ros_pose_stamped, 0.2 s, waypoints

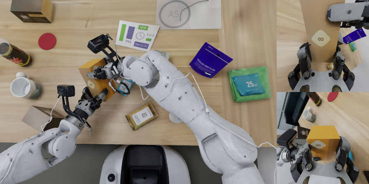R 517 183 183, 16 80 -58, 66 -52 -54, 83. L 444 182 136, 82 -42 -39, -14 -81 57, 69. Camera 314 -8 866, 17 4 -98, 1 -100 -4
right_pose: {position: {x: 0.5172, y: 0.1826, z: 0.1826}, orientation: {x: -0.841, y: -0.284, z: -0.229, w: 0.399}}
right_gripper: {position: 0.0829}
left_pose: {position: {x: 0.4441, y: 0.1819, z: 0.1356}, orientation: {x: 0.830, y: 0.080, z: 0.466, w: 0.296}}
left_gripper: {position: 0.0693}

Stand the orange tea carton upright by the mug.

right_pose: {position: {x: 0.5167, y: 0.1829, z: 0.1828}, orientation: {x: -0.841, y: -0.284, z: -0.228, w: 0.400}}
right_gripper: {position: 0.0620}
left_pose: {position: {x: 0.4458, y: 0.1817, z: 0.1363}, orientation: {x: 0.830, y: 0.079, z: 0.465, w: 0.296}}
left_gripper: {position: 0.0476}
